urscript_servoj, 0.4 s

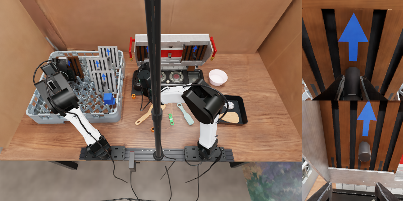R joints 49 107 59 33 44 9, 420 48 219, 99 8 -14, 9 -100 3, 41. L joints 38 113 67 14 28 20, 465 516 137, 88 9 -47, 8 -100 -4, 16. Camera -196 12 880, 52 1 -86, 1 -100 -1
servoj([0.8502, 1.8672, 1.0261, 0.5740, 0.7593, 0.1570]) # right
rq_move(135) # right
servoj([0.6566, 1.9773, 1.1735, 0.2459, 0.4801, 0.3471]) # left
rq_move(208) # left

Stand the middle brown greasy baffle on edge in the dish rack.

servoj([0.7859, 1.9595, 1.1389, 0.5725, 0.7472, 0.1377]) # right
rq_move(133) # right
servoj([0.6431, 2.0165, 1.1332, 0.3213, 0.5345, 0.3360]) # left
rq_move(255) # left
